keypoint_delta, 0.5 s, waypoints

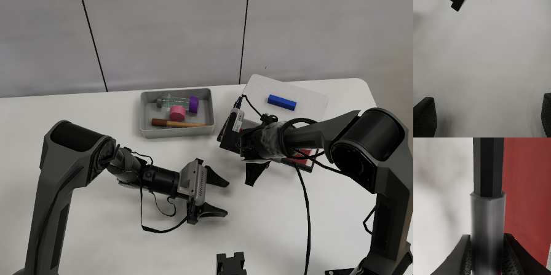R 137 849 568, 20 85 49, 33 -53 79, 19. L 38 884 464, 90 42 -7, -7 -1 -100, 71. Camera 919, 0 81 59, 100 0 0

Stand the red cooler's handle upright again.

R519411543519471544505486510 L500500500500500496500500504
